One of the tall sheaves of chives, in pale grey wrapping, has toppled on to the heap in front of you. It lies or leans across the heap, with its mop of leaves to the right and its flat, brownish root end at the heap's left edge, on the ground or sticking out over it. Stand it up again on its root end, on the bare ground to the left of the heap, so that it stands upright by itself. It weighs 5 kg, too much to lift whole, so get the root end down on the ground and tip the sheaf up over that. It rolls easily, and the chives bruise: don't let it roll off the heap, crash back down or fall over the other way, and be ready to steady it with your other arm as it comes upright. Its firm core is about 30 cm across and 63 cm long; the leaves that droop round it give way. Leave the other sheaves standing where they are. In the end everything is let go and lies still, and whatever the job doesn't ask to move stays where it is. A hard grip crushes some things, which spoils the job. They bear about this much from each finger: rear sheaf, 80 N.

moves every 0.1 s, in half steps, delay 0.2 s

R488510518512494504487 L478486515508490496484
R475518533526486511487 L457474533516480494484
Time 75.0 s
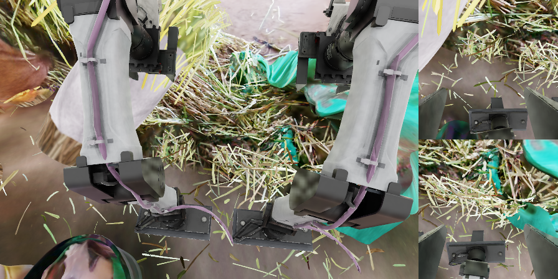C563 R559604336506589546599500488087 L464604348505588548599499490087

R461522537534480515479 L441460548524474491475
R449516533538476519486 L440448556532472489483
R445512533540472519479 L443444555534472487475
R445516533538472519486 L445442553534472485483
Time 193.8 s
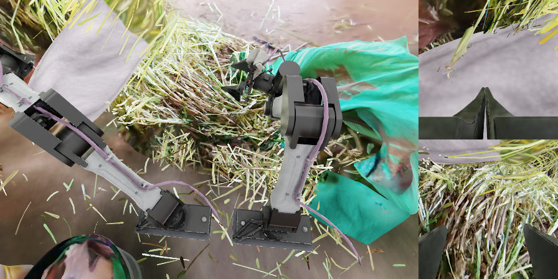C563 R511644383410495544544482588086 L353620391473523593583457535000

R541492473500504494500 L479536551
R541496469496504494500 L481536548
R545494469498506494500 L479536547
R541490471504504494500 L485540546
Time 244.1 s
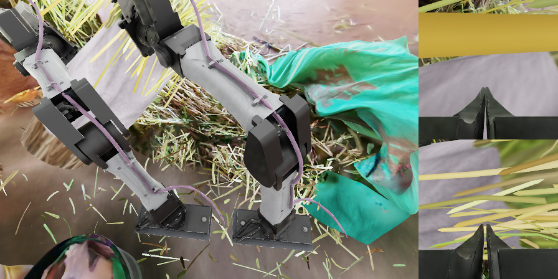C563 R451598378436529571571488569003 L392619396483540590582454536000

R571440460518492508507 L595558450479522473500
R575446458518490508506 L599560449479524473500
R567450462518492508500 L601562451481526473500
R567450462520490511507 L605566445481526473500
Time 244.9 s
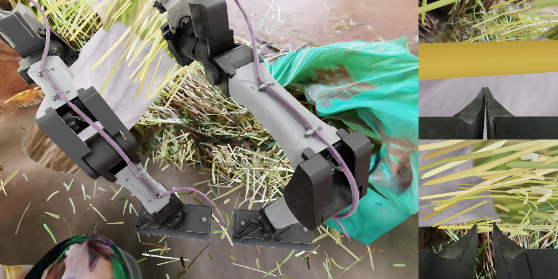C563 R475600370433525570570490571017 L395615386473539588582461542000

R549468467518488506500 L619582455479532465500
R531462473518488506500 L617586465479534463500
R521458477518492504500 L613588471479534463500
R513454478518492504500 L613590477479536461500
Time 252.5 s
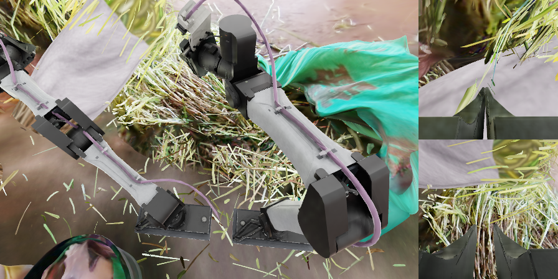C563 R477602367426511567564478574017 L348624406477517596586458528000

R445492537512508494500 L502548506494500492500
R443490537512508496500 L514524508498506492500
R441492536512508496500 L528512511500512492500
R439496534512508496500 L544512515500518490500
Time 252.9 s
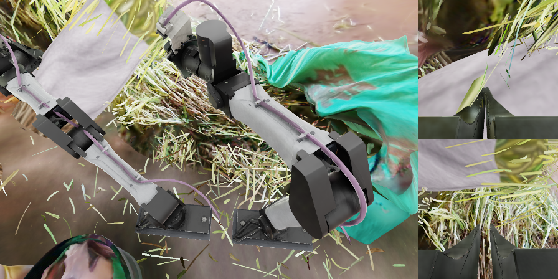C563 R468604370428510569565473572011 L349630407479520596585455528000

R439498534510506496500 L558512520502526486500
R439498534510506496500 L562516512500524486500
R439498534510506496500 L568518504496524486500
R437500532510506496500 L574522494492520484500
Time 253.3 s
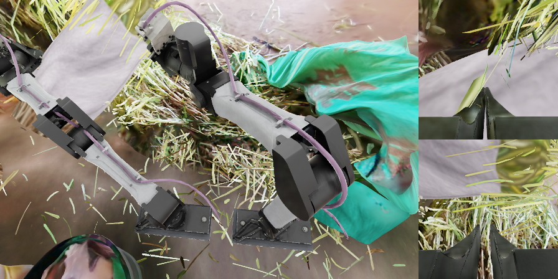C563 R458606374430509571565469569011 L349630407480519596585455527000

R437500530508506498500 L580520484488520484500
R437500530508506498495 L589524478486522482500
R435500530508504498495 L589528476486524482500
R435502530508504498494 L589532474487524480500
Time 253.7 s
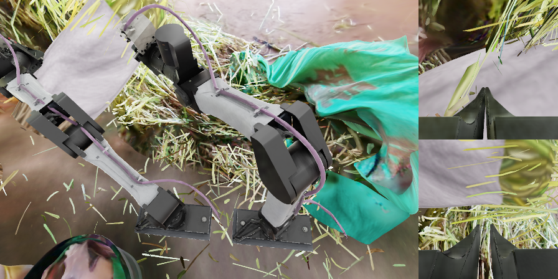C563 R449607377431507572566466567006 L352629404477521595585456530000

R433504530508504498500 L587536474487524480500
R433506528506504498500 L587540472487522480500
R433506528506504498500 L587544470487522480500
R433506528506504498500 L585548470484520482500
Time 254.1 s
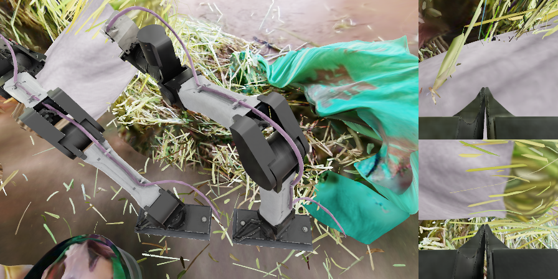C563 R438608381432505573567463565000 L357628398478526594584455532000

R433508526506504498500 L581550470484518484500
R433512526 L577552470484518484500
R433516524 L573554468484516486500
R433518524504502496500 L569554468484514486500
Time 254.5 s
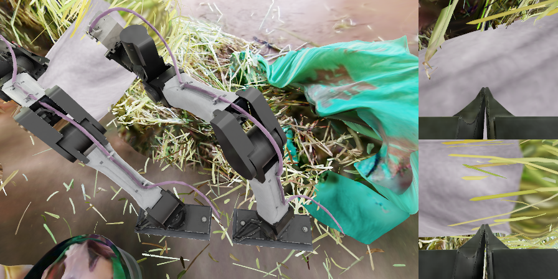C563 R430609384433503574567462563000 L362628393478529593583456533000

R433518524504502496500 L567554466484512488500
R435520522 L561554472484512488500
R441518518 L553554477484510488500
R450518517502502496500 L546552483486510490500
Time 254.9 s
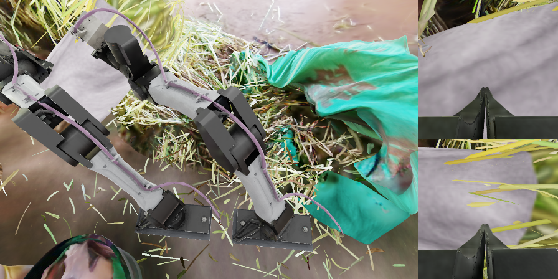C563 R421610388433503574567460562000 L367628388479532592584457534000

R466514511 L542552487488510488500
R470512509 L542552485488508488500
R470514509 L540552485488508488500
R466514509502502498500 L540552485488508488500
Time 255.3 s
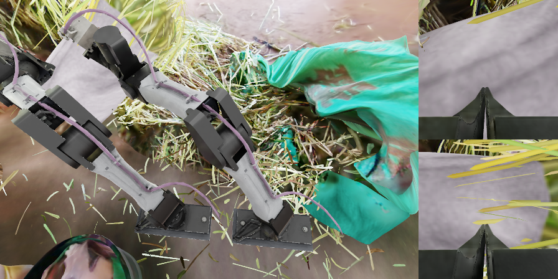C563 R416611390434503575567459562000 L368628386479533592584459534000

R466520507 L538552487488508486500
R466524507 L540550485488508486500
R468522507 L540550485488508486500
R472518507 L538550485488508486500
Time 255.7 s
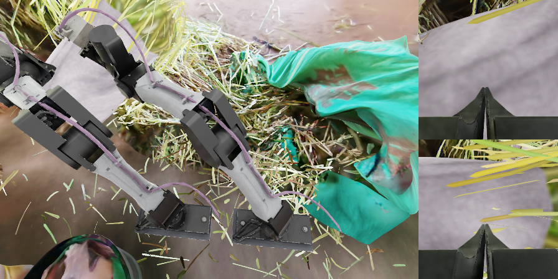C563 R413611391434502575568458561000 L369628386479534592585459534000

R478516503 L536550487488508486500
R482514502 L536550489490508486500
R484516502 L536550489490506486500
R482516500 L536550489490506486500
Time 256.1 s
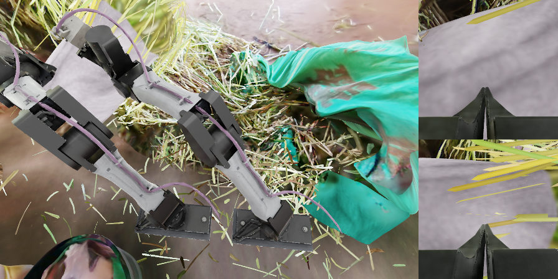C563 R412612391434502575568458560000 L370628385479534592585460534000

R482516500 L534550491490508486500
R486516500 L532550493490508486500
R492512500 L532548493490508486500
R498504502 L532550493490508486500
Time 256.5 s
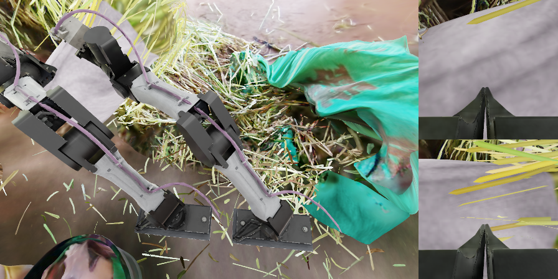C563 R410613391434503575567458561000 L370628384479534592585460535000

R500496502 L532548493490508486500
R500496502 L532548493490508486500
L532550493490508486500
L532548493490508486500
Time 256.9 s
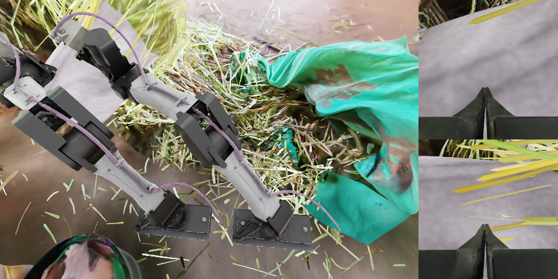C563 R410613391434502575567458561000 L370628384479534592585460535000

R502504500 L532548493490508486500
L532548493490508486500
L532548493490508486500
R496504514 L530546495490508486500
R491504526 L528546497490508486500
R487504538 L524542497490508486500
R487504542 L522540499490508486500
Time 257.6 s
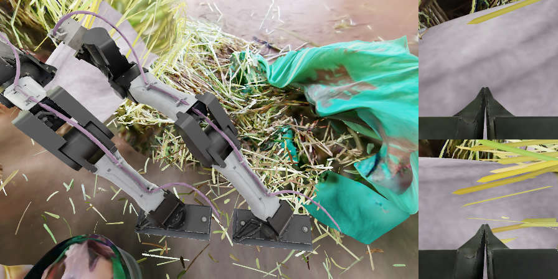C563 R408614393434503575567458561000 L370628384479534591585460535000

R497512534 L520538501492508488500
R509520526 L516538502492508488500
R513528520 L514536504494508488500
R514544516498498498500 L512534504494508490500
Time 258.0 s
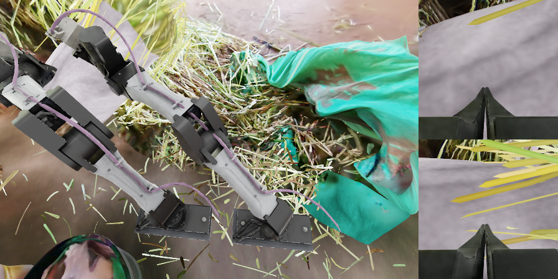C563 R406616397435503576568458560000 L370628384480536591584459535000

R514560512494498494500 L514536502494506490500
R514556512494498494500 L516536500494506490500
R514560514494498494500 L518536498492506490500
R516574514492498492500 L518538498492506490500
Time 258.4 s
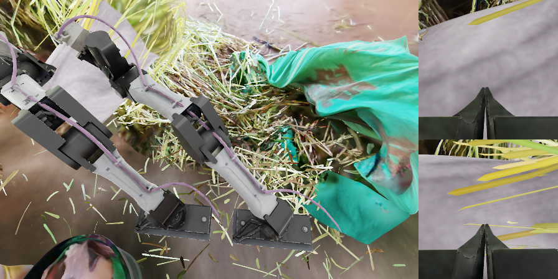C563 R406619398435501576568458559000 L369628385480536591584459535000

R516572514490498490500 L518536498494506490500
R518572512488498488500 L518538498494506490500
R518570512488500488500 L514518498492506490500
R518570512486500488500 L508498496492506488500
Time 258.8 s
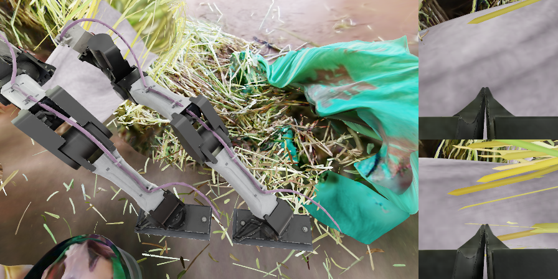C563 R406619398434498575568457559000 L369628385480536591584459535000

R518570512486500488500 L504478496494506490500
R518570512486500488500 L498460496498506496500
R518570512486500490500 L492442496502506500500
R518570512486500490500 L486424496506506504500
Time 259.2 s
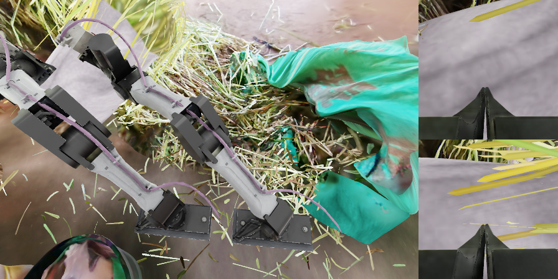C563 R406619398434498575568457559000 L370627384483543589581455537000

R518572510486502488500 L470422513512504506500
R518572512486502488500 L455430525518500506500
R520564513488504490500 L464456517514500504500
R520562513488504490500 L479476519510498496500
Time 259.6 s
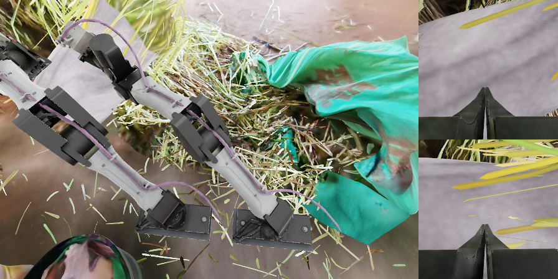C563 R405620398432497574567457560000 L367619388485540590582454534000

R518562512488504490500 L489472524510498496500
R518562512488504490500 L495464528512498498500
R518562512488504490500 L498464516510498500500
R520562513488504490500 L505466520510498502500
